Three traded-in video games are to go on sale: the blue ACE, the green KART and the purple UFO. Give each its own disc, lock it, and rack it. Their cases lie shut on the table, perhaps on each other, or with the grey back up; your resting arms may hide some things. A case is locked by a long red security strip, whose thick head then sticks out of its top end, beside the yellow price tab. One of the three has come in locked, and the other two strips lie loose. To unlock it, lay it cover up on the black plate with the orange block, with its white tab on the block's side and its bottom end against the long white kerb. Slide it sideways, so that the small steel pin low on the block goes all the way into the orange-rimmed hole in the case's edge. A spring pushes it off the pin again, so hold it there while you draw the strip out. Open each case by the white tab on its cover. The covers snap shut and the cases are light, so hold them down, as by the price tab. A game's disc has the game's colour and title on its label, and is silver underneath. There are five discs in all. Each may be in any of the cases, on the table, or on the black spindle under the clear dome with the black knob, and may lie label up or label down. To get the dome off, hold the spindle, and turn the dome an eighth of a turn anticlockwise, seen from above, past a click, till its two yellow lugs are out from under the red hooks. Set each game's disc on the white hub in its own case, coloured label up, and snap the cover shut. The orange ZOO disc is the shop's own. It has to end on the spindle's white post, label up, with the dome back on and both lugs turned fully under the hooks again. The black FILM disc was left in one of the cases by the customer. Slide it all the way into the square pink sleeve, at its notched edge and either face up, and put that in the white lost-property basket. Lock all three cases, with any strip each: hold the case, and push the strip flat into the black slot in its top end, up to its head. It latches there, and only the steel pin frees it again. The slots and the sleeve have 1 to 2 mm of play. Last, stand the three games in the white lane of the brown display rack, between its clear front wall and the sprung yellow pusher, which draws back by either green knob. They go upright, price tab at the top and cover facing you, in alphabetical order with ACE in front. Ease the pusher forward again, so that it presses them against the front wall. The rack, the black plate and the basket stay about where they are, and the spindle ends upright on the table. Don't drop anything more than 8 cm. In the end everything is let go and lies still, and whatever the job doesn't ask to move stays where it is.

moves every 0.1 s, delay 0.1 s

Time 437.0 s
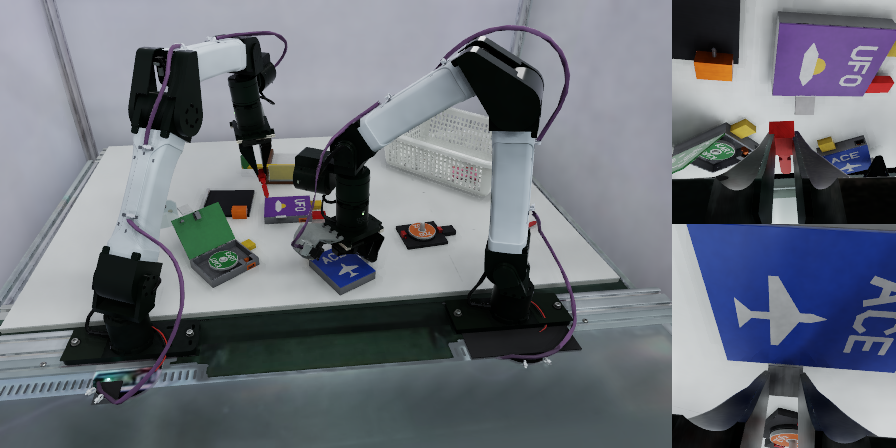C534 R516647435500600500440500580022 L463628485507600503596492528015

R500502502 L534490491501480495490
R500502501 L534493492502480496490
R500502501 L532496491501481497490
L534502488500484498490
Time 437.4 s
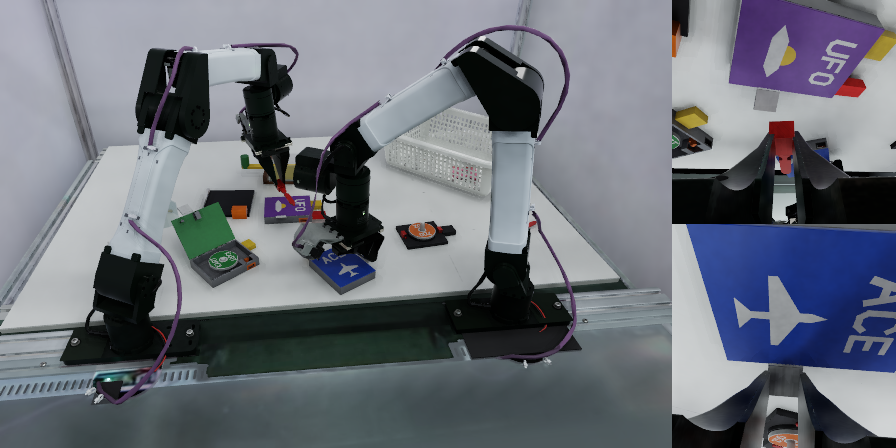C534 R516647435500600500440500580022 L472633481508600499589493546015

L534505487500487498490
L532512485499488499490
L527514484498491501490
L523514486498493501490
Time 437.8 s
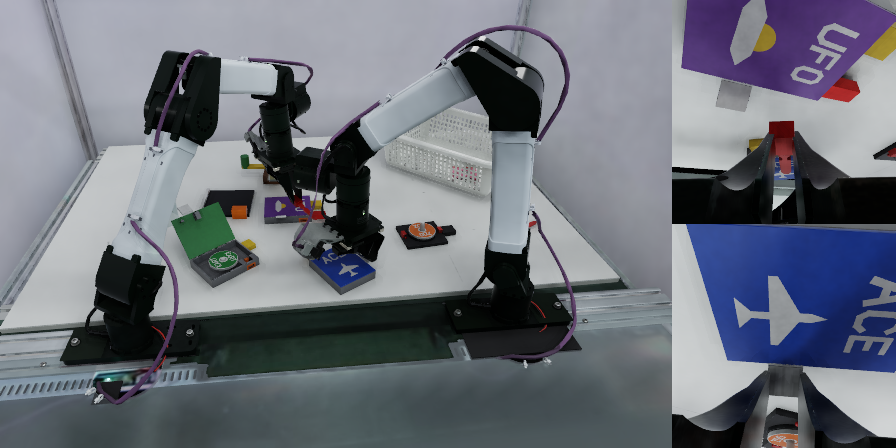C534 R516647435500600500440500580022 L481639475507600496583496555015

L518512489498495502490
L512514491498497502490
L510514492499498502490
L508510494
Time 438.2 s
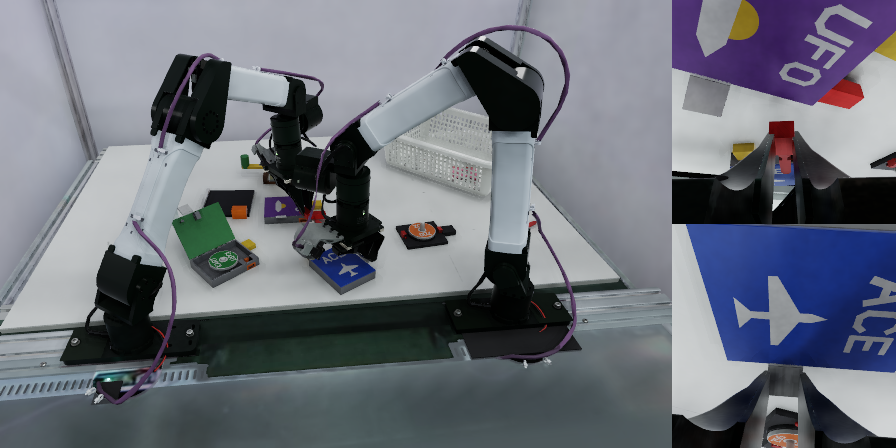C534 R516647435500600500439500580022 L485644471506600494581499558015

L507507495
L507505497
L506505496500500501490
L506504496
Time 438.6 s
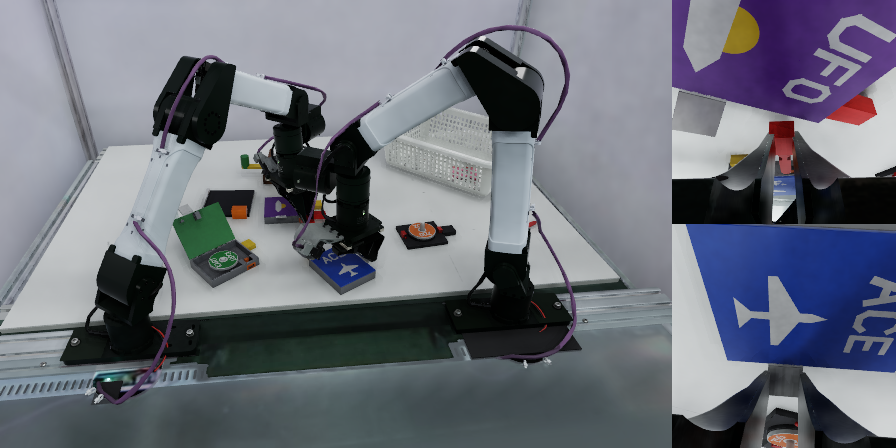C534 R516647435500600500440500580022 L486648470506600493581500558015

L506504495
L506505494
L505503495
L505499497
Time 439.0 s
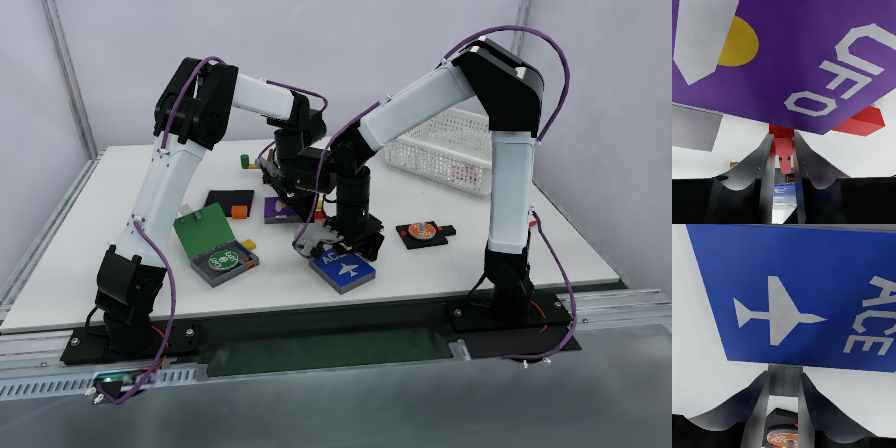C534 R516647435500600500440500580022 L486651469505600492581500558015

L505497498
L504497497
L504497497
L504497497
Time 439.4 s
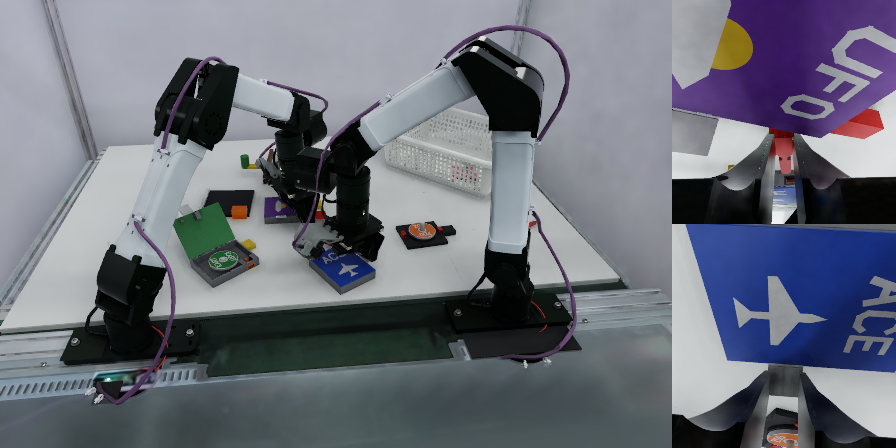C534 R516647435500600500440500580022 L487651469506600493581499558015

L503497497
L502497499
L500497501
L499497502
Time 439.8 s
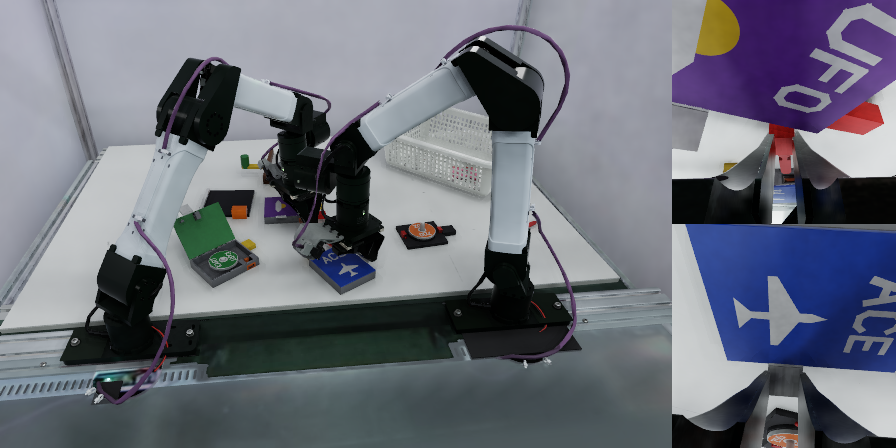C534 R516647435500600500440500580022 L488651468506600493581499558015

L499497502
L500497501
L500497501
hold
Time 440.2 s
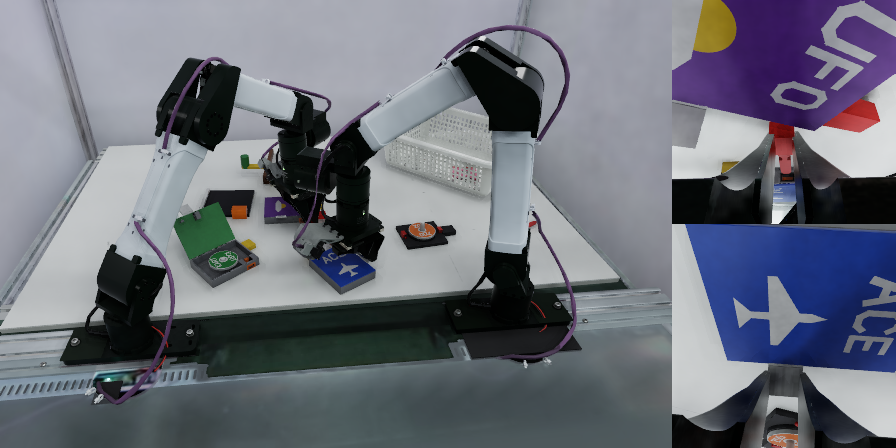C534 R516647435500600500440500580022 L488651468506600493581499558015

hold
hold
hold
hold
